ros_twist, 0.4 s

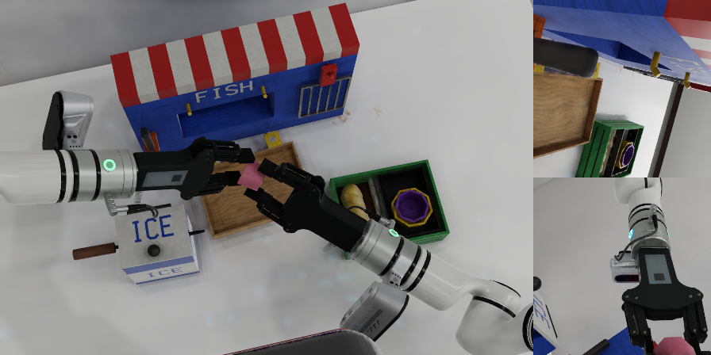R 373 20 209, 64 75 16, 30 -43 85, 40. L 395 49 215, 4 -89 -46, 31 -43 85, 36. Camera 99 70 1032, 32 -6 -95, -19 -98 0

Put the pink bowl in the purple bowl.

right_twist: {linear: {x: -0.018, y: -0.026, z: -0.005}, angular: {x: -0.01, y: 0.00, z: -0.01}}
right_gripper: {position: 0.040}
left_twist: {linear: {x: 0.003, y: 0.002, z: 0.000}, angular: {x: 0.00, y: 0.00, z: 0.00}}
left_gripper: {position: 0.024}
